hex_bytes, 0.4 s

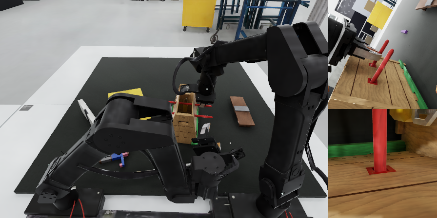R 157 460 570, 2 97 25, 15 -25 96, 7. L 158 444 382, 29 0 96, 49 86 -15, 90. Camera 563, 0 65 76, 100 0 0

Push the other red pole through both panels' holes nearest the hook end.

8097F5808800800800F0E80080080080080080000C
